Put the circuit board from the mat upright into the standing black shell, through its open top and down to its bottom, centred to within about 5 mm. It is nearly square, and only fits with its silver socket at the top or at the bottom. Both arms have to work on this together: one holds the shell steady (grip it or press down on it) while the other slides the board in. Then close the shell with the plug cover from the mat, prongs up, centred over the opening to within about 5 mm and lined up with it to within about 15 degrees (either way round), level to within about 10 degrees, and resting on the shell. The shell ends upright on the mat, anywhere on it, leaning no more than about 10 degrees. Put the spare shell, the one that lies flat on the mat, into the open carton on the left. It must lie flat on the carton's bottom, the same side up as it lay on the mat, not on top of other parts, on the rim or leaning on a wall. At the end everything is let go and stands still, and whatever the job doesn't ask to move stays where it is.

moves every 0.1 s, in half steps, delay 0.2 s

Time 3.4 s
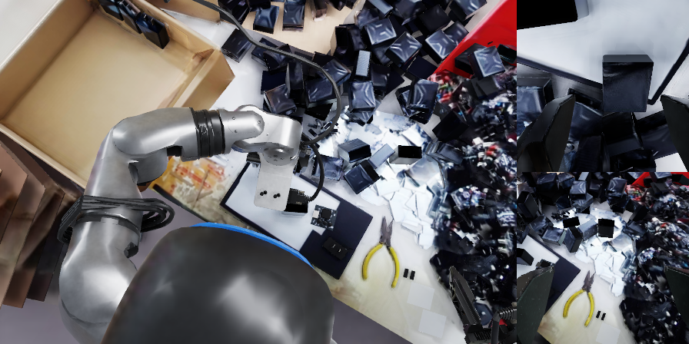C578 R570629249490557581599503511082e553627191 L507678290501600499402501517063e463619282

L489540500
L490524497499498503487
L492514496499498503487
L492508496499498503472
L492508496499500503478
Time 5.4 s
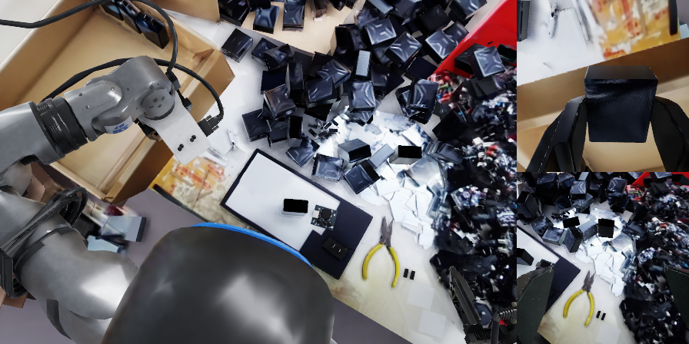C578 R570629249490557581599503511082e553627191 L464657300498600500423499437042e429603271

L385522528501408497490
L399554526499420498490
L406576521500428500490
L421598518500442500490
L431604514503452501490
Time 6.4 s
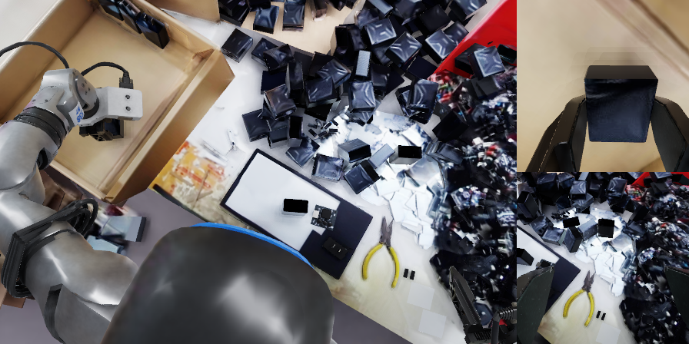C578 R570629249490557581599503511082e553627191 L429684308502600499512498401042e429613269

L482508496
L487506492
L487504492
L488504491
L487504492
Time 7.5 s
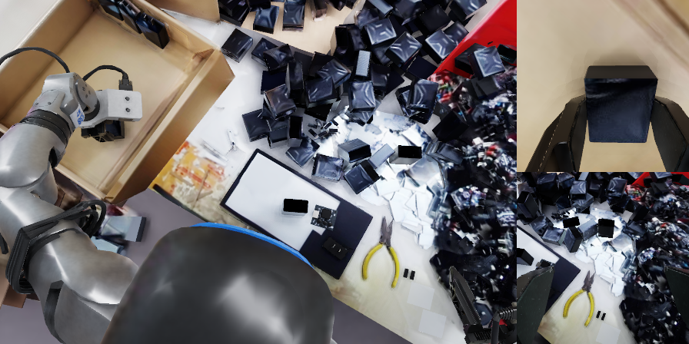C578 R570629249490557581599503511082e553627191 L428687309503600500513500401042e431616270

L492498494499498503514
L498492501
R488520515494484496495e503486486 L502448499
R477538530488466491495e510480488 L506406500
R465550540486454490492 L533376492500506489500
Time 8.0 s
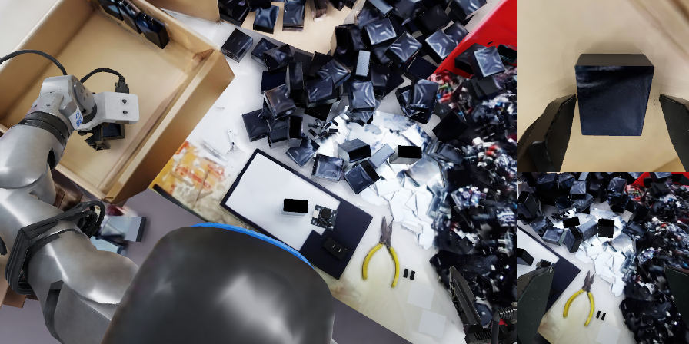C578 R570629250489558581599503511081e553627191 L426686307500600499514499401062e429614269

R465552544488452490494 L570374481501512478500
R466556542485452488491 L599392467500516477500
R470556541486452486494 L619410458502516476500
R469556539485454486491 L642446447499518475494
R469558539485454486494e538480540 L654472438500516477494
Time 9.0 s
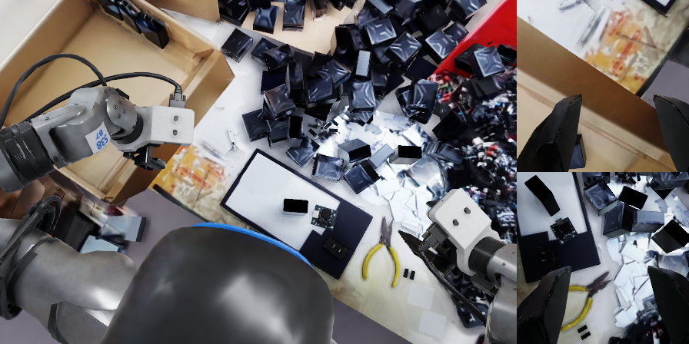C578 R557651266456577547571498570057e565620202 L462659292525597499500499400053e422598263

R464558513482456481495 L644538440503500414500e501600478
R457554498482460474500 L634530458507500419500
R449550488485464471500 L620524480515500429500
R443546478487466469500 L590528485509506454500
R441542477490468465500 L566528493506512476500
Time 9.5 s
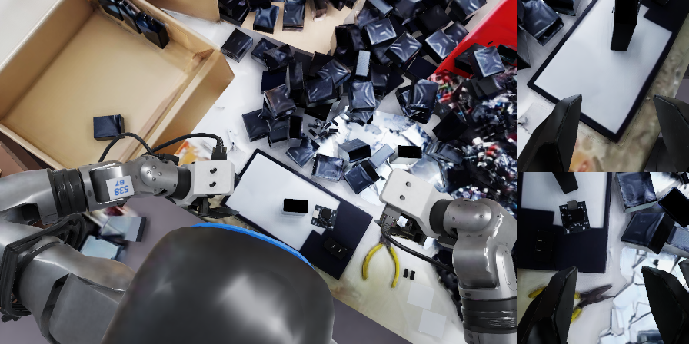C578 R549663271455587522544500590048e568621216 L491671275572570496500494400053e423616260

R462526488496478476500 L533516499504510492500
R484510497500490487500 L515504499502506495500
R498498505e505492507 L505494496
R498492511 L507490495501504496500
R497492510 L508490493
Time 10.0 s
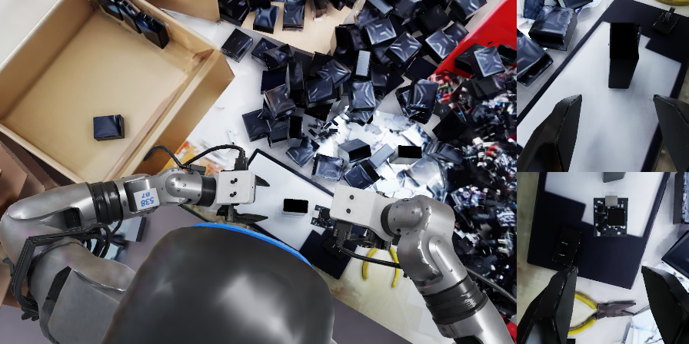C578 R540672265470595505527503596048e566623221 L504677274584555496496499400053e430629259

R497492510 L509490495
R499492509 L509490497
R498494507 L508492497
R499498504 L506494498
L502496499
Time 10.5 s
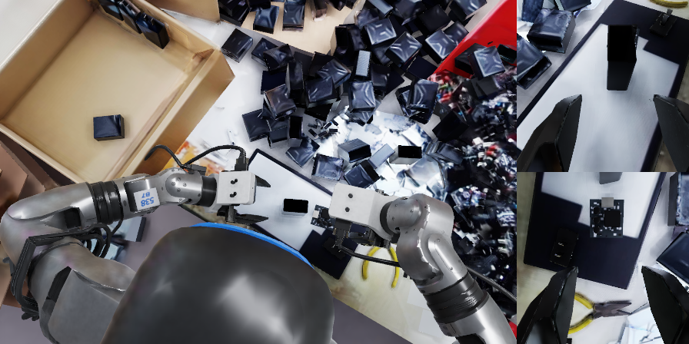C578 R540671266470595506526502597048e567622222 L504677274584554495495498400053e430629259

hold
hold
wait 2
L523520498502500499493
L547542494502500499493
L547550496501500504491
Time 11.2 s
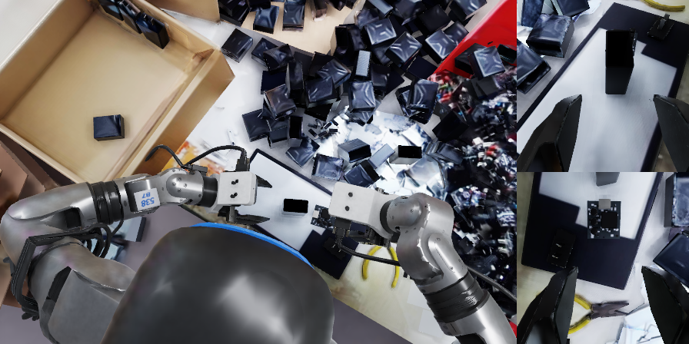C578 R540671267470595507526501597048e567622222 L505676273585553494494499400052e431630259

L533546499500498506494
R500498500 L515530499500498506485
L502518499500500506488
R500500500 L496510499499500504474
L496508499499500503479
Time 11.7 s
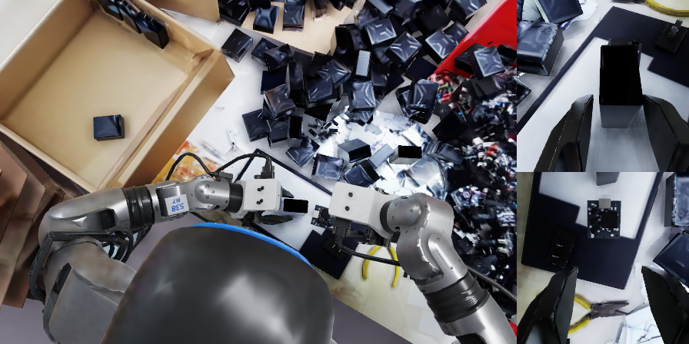C578 R540671267471595507526501597048e567622222 L515682272585552494494499400033e438636260

L497508499499500503486
R499500498 L497506499499500503486
L485500501499484503486
L476494504499470503490
L469492507499446503490
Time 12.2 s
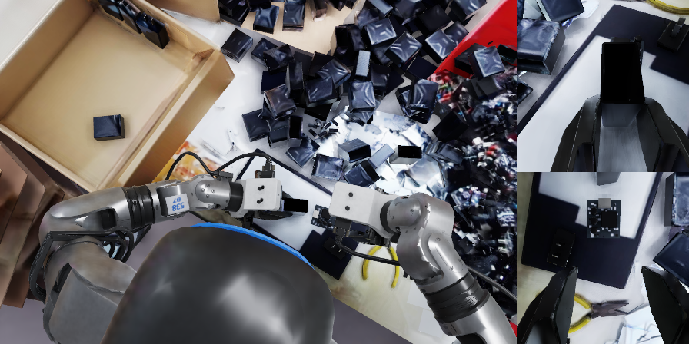C578 R540671267471595507526501597048e567622222 L514682273585552495495499400024e438636259

L471492513498428501490
R486512503498500488500 L469492513500418500490
R472524506494500479500 L468492518502414499490
R467534508493500469500 L473496514502424499490e512528421
R469540503490502465500 L477498513502434499490e521526429
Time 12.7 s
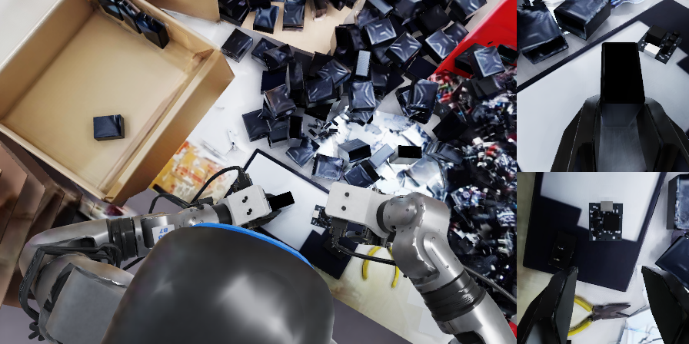C578 R538672267473596506526501597048e565623224 L508682274577554534541499409024e433638248

R471540502490504465500 L483504511503456501490
R473542501489504464500 L489510506503472501490
R475540502491504463500 L496510499501488502490
R476540504491502463500 L495510493
R490526501495502474500 L494510489
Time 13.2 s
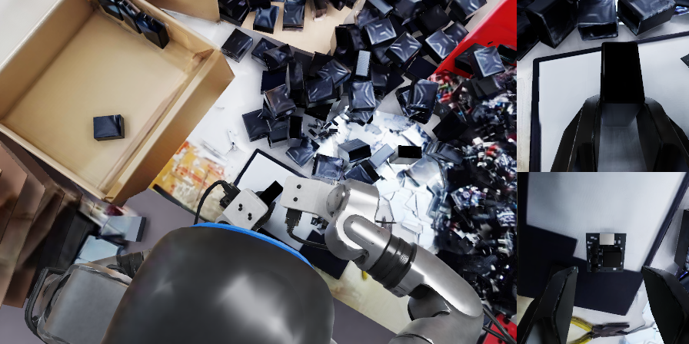C578 R528679269495600500526501597048e556628238 L504682277558553562573499432024e437642237

R500514500497500486500 L496508489
R507502502500500494500 L496508489
R499498504 L496508489
R498498505 L499508490
R498498505 L499506492
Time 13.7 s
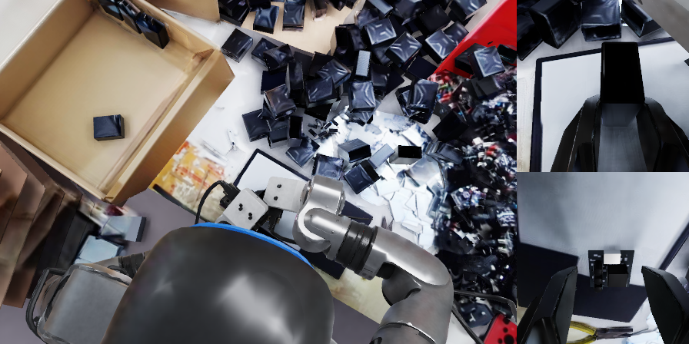C578 R526683269508600496527502596048e549629245 L504682277557552563574499433024e437643237

R498498505 L500506494
R497498503 L498504494
L499504496
L499504496
L499504496
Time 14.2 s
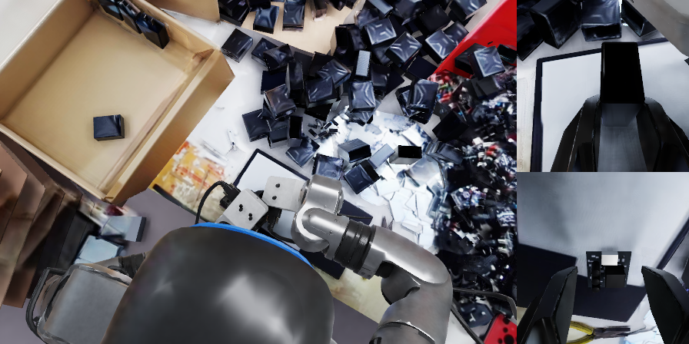C578 R526683270508600497526501597048e549629245 L504682277557552563574500433024e437643237

L499504496
R502512499 L499504496
R502524499 L499502498
R500528500 L499502498
R501524502 L499504498
R501514502
R500506500
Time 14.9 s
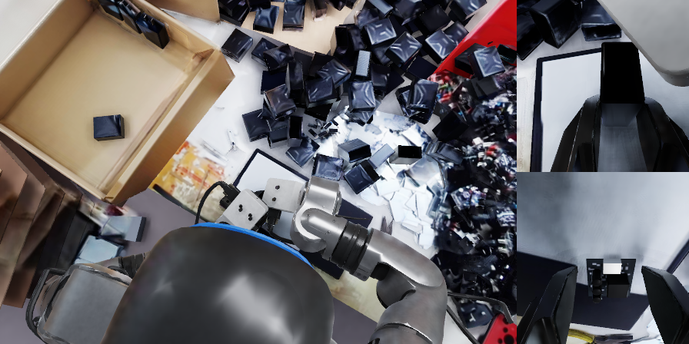C578 R526686269509600496526501596048e548631244 L504682277557552563574500433024e437643236

R497502499
R497502497
R499502496
R499502496
R499502496
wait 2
R499504498
R499506498
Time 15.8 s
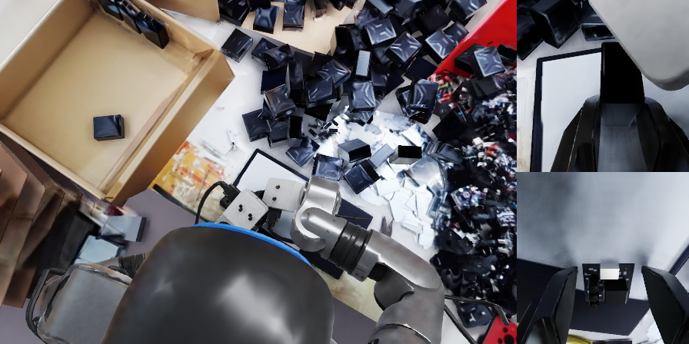C578 R526688270509600497527501596048e547632243 L504682277557552563574500433024e437643236

R499510498
R500500500
R500500500
R499500498
R499498498
R499496498
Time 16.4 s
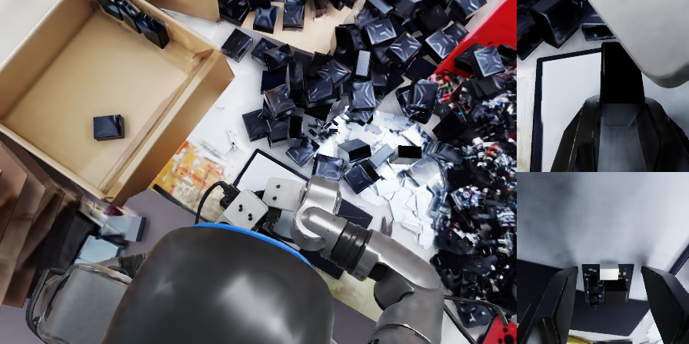C578 R526688270508600497527501596047e547632243 L504682277557552563574500433024e437643236

R499496498
hold
hold
hold
R501498502500500500476
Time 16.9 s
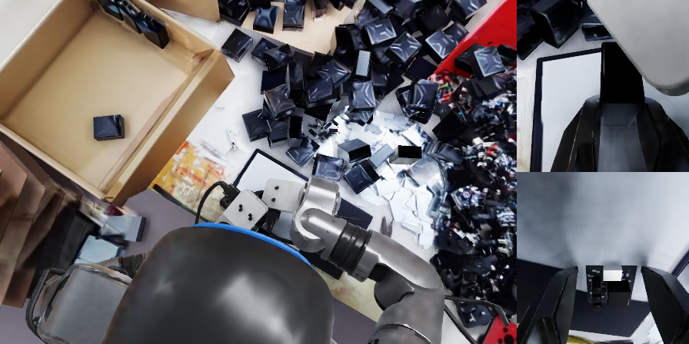C578 R526688269508600497526501596047e547632243 L504682277557552563574500433024e437643236

R501498502500502500476
R501498502500502500487
R501498502500502500490
R501500502500500500490
R501500502500500500490
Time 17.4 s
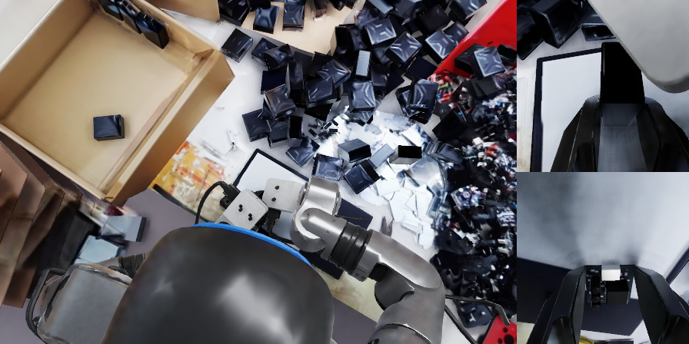C578 R526687269508600497527501596035e548631243 L504682277557552563574500433024e437643236

R503472501505500513490
R504444499509500526490
R491430499518504545490
R472430499523508558490
R463434509531516570490
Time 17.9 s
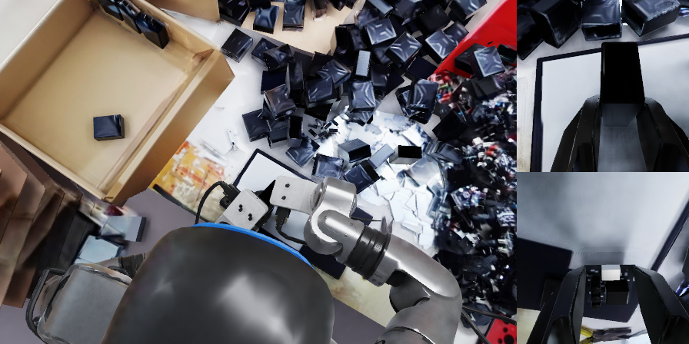C578 R528682269500600500529500596035e552630239 L504682277557552563574500433024e437643236

R460432519540522575490
R461432522544526576490
R466428525546528575490
R465430525546528575490
R466434525544528576490
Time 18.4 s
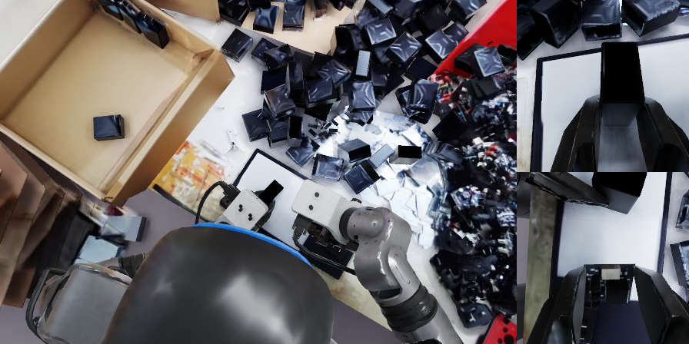C578 R520671268452584523544501590035e555634218 L504682277557552563574500433024e437643236

R461450529541526572490
R460466529536526570490
R454486531529524568490
R449498529524522568490
R457506522516516550490
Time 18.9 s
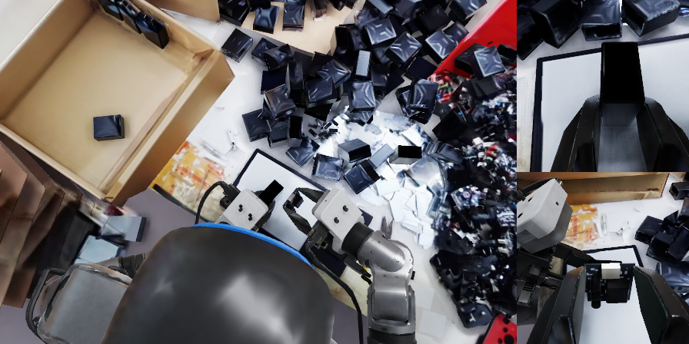C578 R512661273427542553561505579035e543640203 L504682277557552563574500433024e437643236

R464508513510510533490
R476504504505502515490
R485498499503500508490
R488496496
R488494496
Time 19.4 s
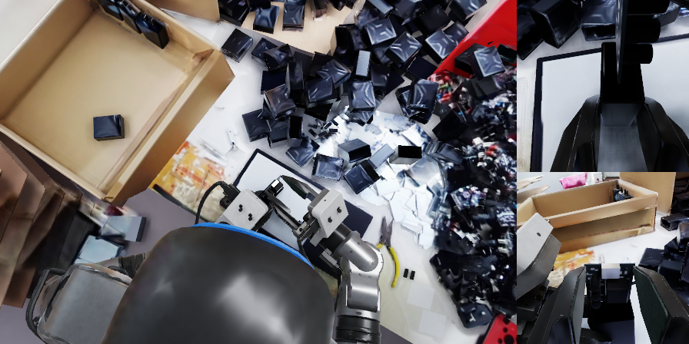C578 R506662279426511566567516572035e533643206 L504682277557552563574500433024e437643236

R487494494
R489494493
R492496494
R495498498
hold
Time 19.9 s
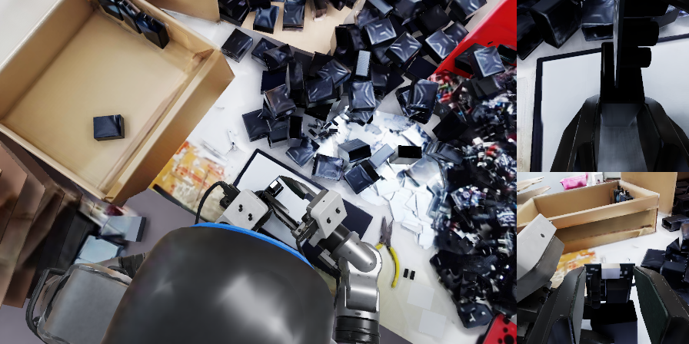C578 R505662279426510566567517573035e532643205 L504682277557552563574500433024e437643236

hold
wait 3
R503506503497500503490
R505510507496502506490
R505514507496502506490
R503514503
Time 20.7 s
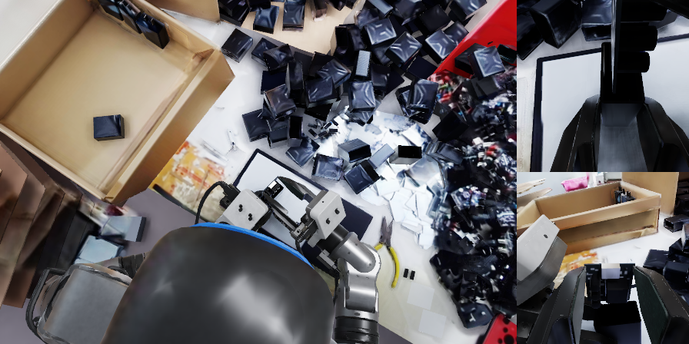C578 R504662279425510566566517573035e532643205 L504682277557552563574500433024e437643236

R503512501
R501508502
R501504504
R501502504
R505502507
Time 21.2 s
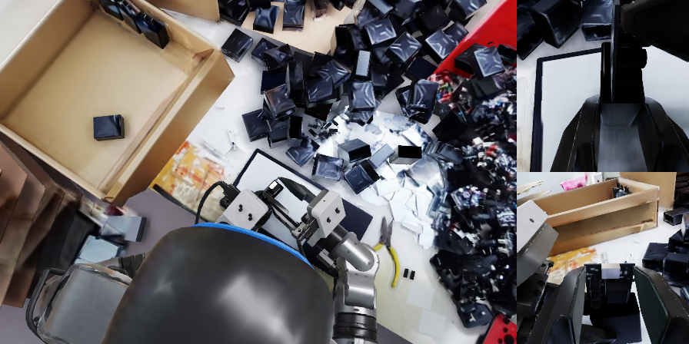C578 R505665279426509566567521572035e532643207 L504682277557552563574500433024e437643236

R507502508
R504506505507498495490
R500512500510498492490
R497518497512498487490
R494522496514500486490
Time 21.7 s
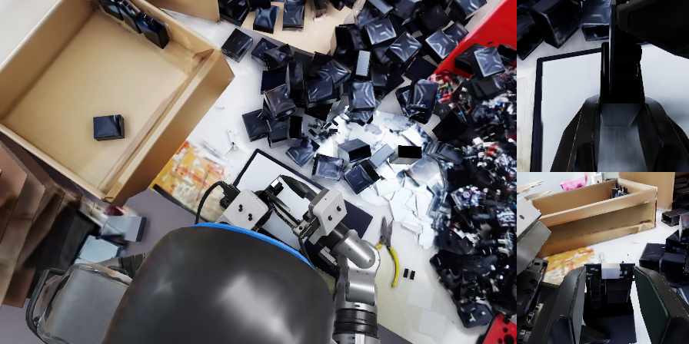C578 R505666280425508566566519572035e533643208 L504682277557552563574500433024e437643236

R495516498511500490490
R497516497509500490490
R494518496510500488490
R495514498507498491490
R495512498506498494490
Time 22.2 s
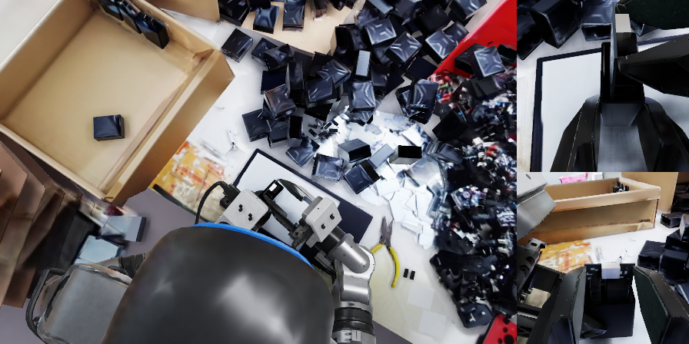C578 R505670279426508567567508574035e532644209 L504682277557552563574500433024e437643236

R497512499504498494490
R497512499
R498506501
hold
hold
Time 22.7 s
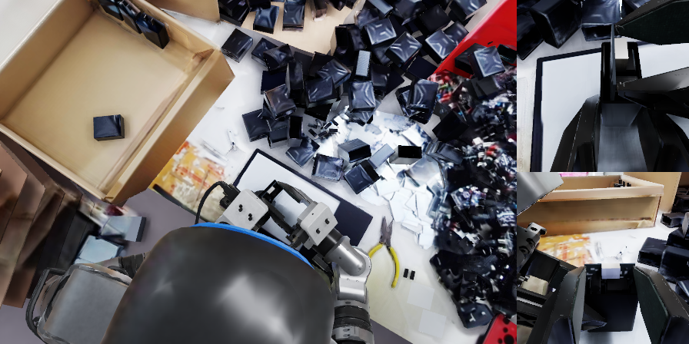C578 R504672278426509567567502574035e532644211 L504682277557552563574500433024e437643236

hold
hold
hold
hold
hold
R500502500500500500514 L499502498
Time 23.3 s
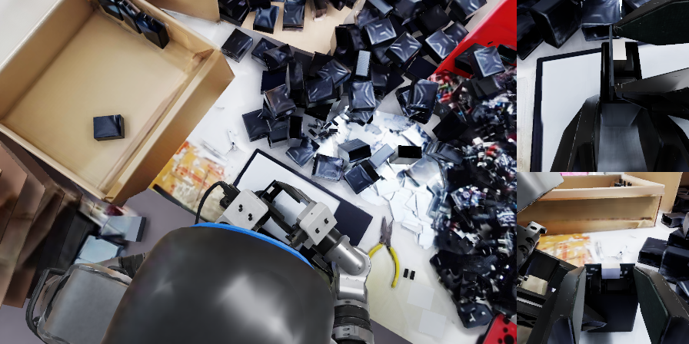C578 R504672279426509566567502574035e532644211 L504682277557552563574500433024e437643236

R500500500500500500513
R497502499500500500509
R496502495
R515486478491498493500
R535470462484498485500
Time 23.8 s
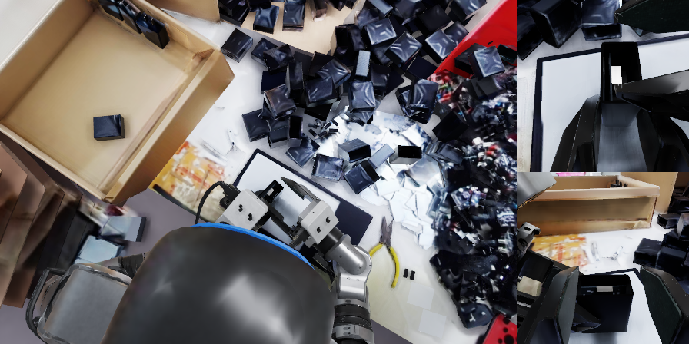C578 R505672279427509568568501573046e532644211 L504682277557552563574500433024e437643236

R558466449478496469496
R572470451476494464500
R593490439467492455490 L499496498500526500490
R605504431460490448492 L498490501500550500490
R609514429460490446488 L498492501498568501490
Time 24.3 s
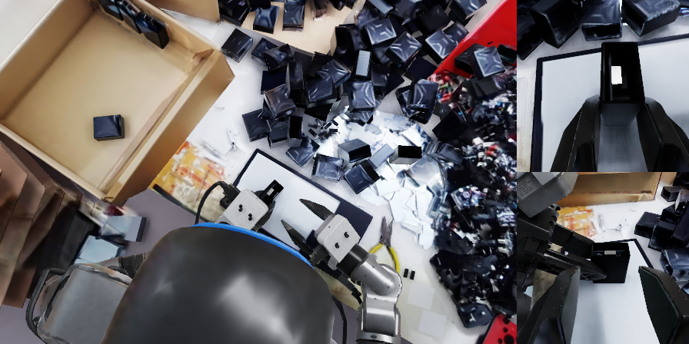C578 R515669268428533561565501576042e539639198 L504682277558552562573500431024e437642238

R606516434462492448491 L501496502496570499490
R576526458470496458495 L503498503495570498490
R546534479477500466500 L503498503496570495490
R521526494488502479500e500504506 L501500502497552497490
R516512498495502487500 L499504503499534498490
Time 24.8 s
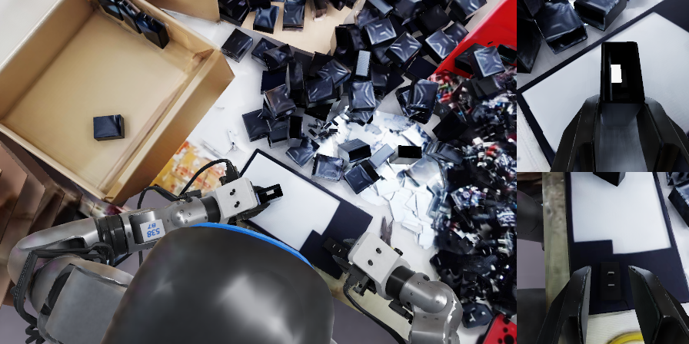C578 R534674254443571540559503581028e550630192 L503682277580554526530501405024e430635249

R513500502502502493500 L499502504500516500490
R511498502 L499502504500508500490
R511496502 L500500506
R511496502 L500500506
R510498503 L500500506
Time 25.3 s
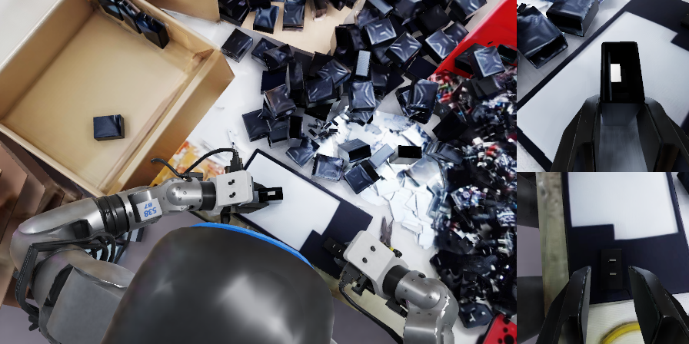C578 R535676253447576537559502580028e550630192 L504682277585552508510499401024e431634254

R505498502 L500500506
L500500506
L500500506
L500500506
L500500506
R492522507 L500500506503500501518
R481542513 L498500507503500501518
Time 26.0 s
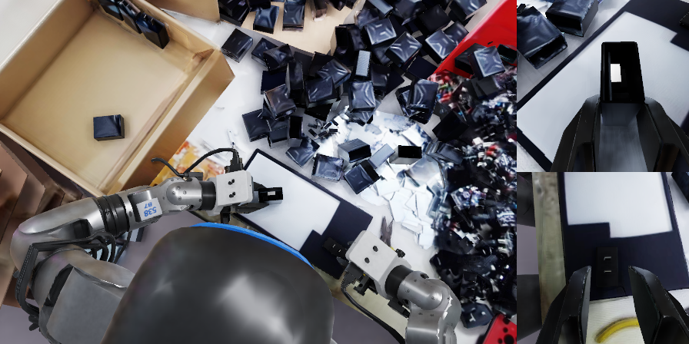C578 R536676253448577538560501580028e550630192 L504682277585552508510499401024e431634254

R481548511 L501492508503500497513
R484542504 L508478516506500492500
R492526501498498501485 L479464512504500494500
R492512501498498501485 L452452509505498496500
R494504500499498503479 L445434511504500494500
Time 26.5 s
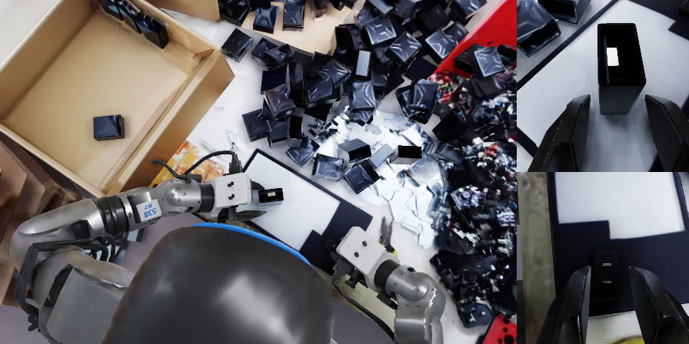C578 R534682255449577538560500580028e549633195 L502685276583555506509497400041e431634254

R494502500501500502485 L455426516504504492500
R494500502501500502495 L458424524502506493500
R496502499500500500495 L458424526502506493500
R485464505498486501495 L459426527502506495500
R476426511498474501495 L457426528503506497500
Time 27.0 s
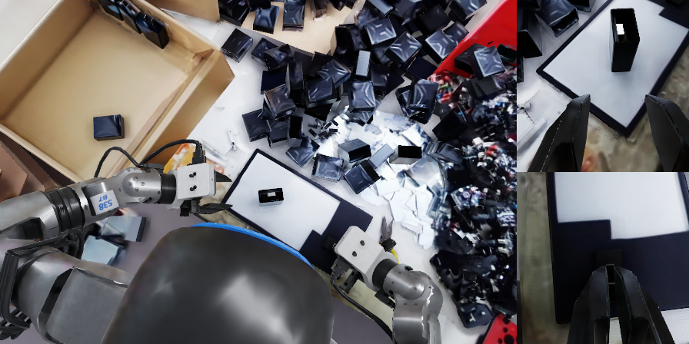C578 R534684256449577538560501580006e549633196 L486675278581559505507498400041e421619254

R454416525501456502495 L478446523502504495500
R436428534501446504495 L499466515504502492500
R416454543499432503495 L510480511503500490500
R405474543494424502495 L508484512504500494500
R415492535493434498495 L507486513504498494500
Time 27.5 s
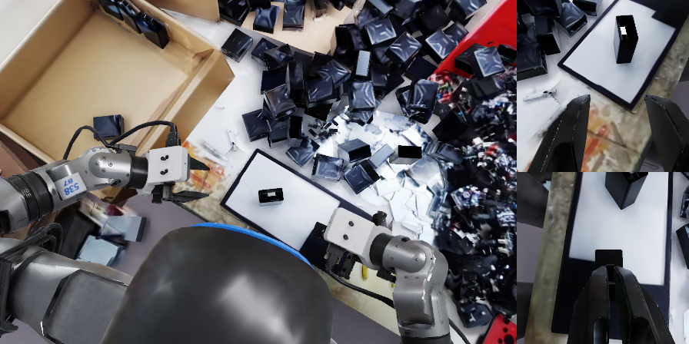C578 R527671261442577526540499592006e554633203 L479666280580560501503497400041e418609254

R430502523491448499495e497488605 L505486513505498496500
R452506515493466498495e500482572 L504488511505498496500
R462504513496478499495 L503494508
R479502507496492501495 L501496504
R489498506 L501498502
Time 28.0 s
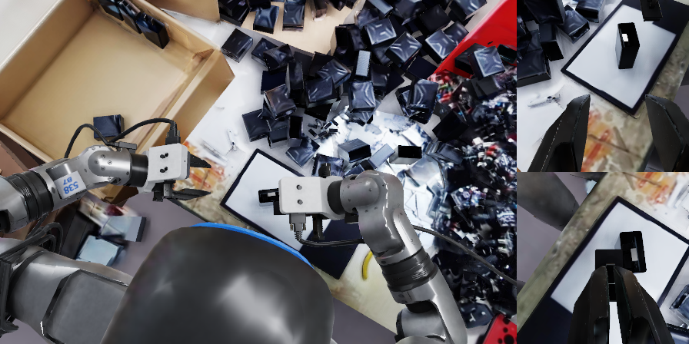C578 R510667270437577495493501600006e556633230 L479665281582558501503498400041e418609254

R498494505
R498492507
R498492507
R496492508
R498494507
